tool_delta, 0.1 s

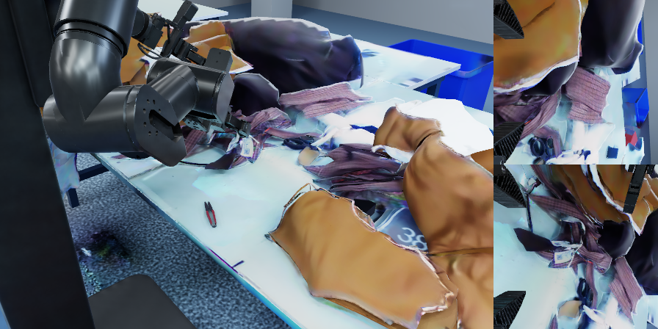R -62 472 979, 14 63 76, 95 13 -28, 105. L -96 443 1337, 69 59 43, 53 1 -85, 105. Camera 657, 0 51 86, 100 0 0

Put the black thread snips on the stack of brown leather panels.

R452465513516480478500
